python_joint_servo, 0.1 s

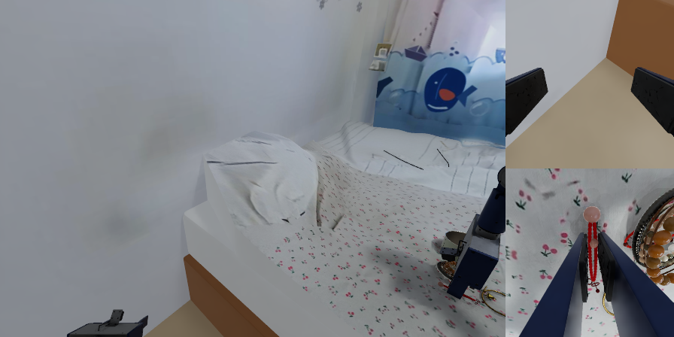R joints -46 47 82 -90 48 128 -39, 498 -486 45, 0 0 -100, 72 -69 0, 9. L joints -78 -89 104 -102 18 45 -21, 572 388 -200, 73 1 -68, 1 -100 -1, 86. Torso joints 138. Base. Camera 107 -1 561, 90 0 -44, 0 -100 0
right.servo_j([-0.802, 0.815, 1.429, -1.568, 0.837, 2.234, -0.676])
right.gripper.move(0.009)
left.servo_j([-1.357, -1.551, 1.819, -1.778, 0.313, 0.779, -0.372])
left.gripper.move(0.086)
torso.move(0.138)
base.move(0.000, 0.000, 0.000)

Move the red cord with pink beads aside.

right.servo_j([-0.811, 0.815, 1.429, -1.570, 0.837, 2.225, -0.676])
right.gripper.move(0.005)
base.move(0.000, 0.000, 0.001)
